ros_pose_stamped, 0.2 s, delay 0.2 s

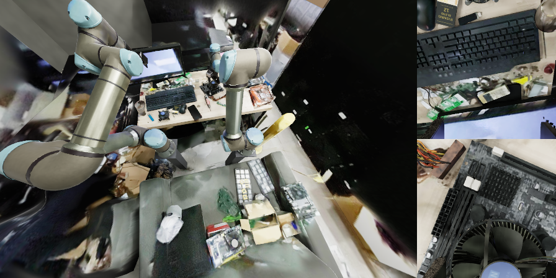R 616 -83 56, 0 -1 -100, 63 78 0, 87. L 368 376 412, 48 1 -88, -2 100 0, 87. Camera -294 -4 874, 39 -2 -92, -2 -100 1
right_pose: {position: {x: 0.6164, y: -0.0832, z: 0.0565}, orientation: {x: 0.334, y: 0.943, z: -0.003, w: 0.003}}
right_gripper: {position: 0.0875}
left_pose: {position: {x: 0.3677, y: 0.3759, z: 0.4115}, orientation: {x: -0.010, y: 0.969, z: 0.000, w: 0.247}}
left_gripper: {position: 0.0866}

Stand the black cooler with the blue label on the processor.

right_pose: {position: {x: 0.6160, y: -0.0833, z: 0.0754}, orientation: {x: 0.334, y: 0.942, z: -0.003, w: 0.002}}
right_gripper: {position: 0.0876}
left_gripper: {position: 0.0257}
